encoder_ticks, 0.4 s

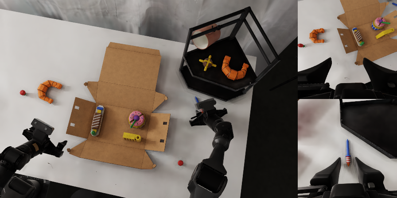R joints -13 120 -73 55 35 -92, 469 -330 20, 49 31 -82, 53 -85 -1, 40. L joints -17 51 -35 -4 46 5, 211 225 162, 48 -16 -86, -32 -95 0, 95. Camera 122 -165 1272, 27 6 -96, 21 -98 0
1895,3413,1221,2678,2443,1006,40,1855,2632,1652,2000,2573,2104,95

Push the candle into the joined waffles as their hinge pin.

1897,3416,1219,2680,2440,1005,36,1855,2632,1652,2000,2573,2104,95
